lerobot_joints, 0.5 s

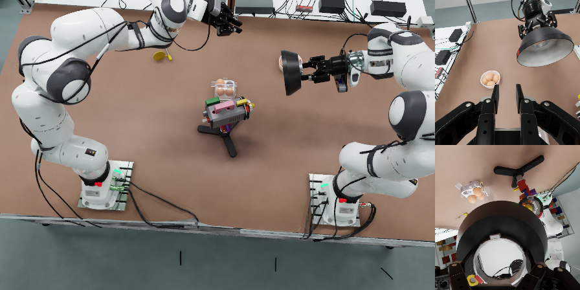R joints -29 -9 25 -144 75 95 64, 408 -296 312, -7 95 -30, -94 4 34, 78. L joints -10 11 -31 -104 -64 142 96, 514 -29 425, 7 -86 -51, -99 -1 -11, 27. Camera -302 10 1276, 36 1 -93, 6 -100 1
{"right_j1.pos": -28.9, "right_j2.pos": -9.3, "right_j3.pos": 25.0, "right_j4.pos": -144.2, "right_j5.pos": 74.9, "right_j6.pos": 95.1, "right_j7.pos": 63.6, "right_grip.pos": 88, "left_j1.pos": -10.1, "left_j2.pos": 11.5, "left_j3.pos": -30.7, "left_j4.pos": -104.3, "left_j5.pos": -63.6, "left_j6.pos": 142.3, "left_j7.pos": 96.4, "left_grip.pos": 31}

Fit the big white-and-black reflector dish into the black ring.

{"right_j1.pos": -25.2, "right_j2.pos": -0.4, "right_j3.pos": 28.4, "right_j4.pos": -139.1, "right_j5.pos": 87.3, "right_j6.pos": 93.6, "right_j7.pos": 66.6, "right_grip.pos": 43, "left_j1.pos": -8.7, "left_j2.pos": 17.0, "left_j3.pos": -33.4, "left_j4.pos": -101.7, "left_j5.pos": -77.1, "left_j6.pos": 145.0, "left_j7.pos": 111.3, "left_grip.pos": 31}
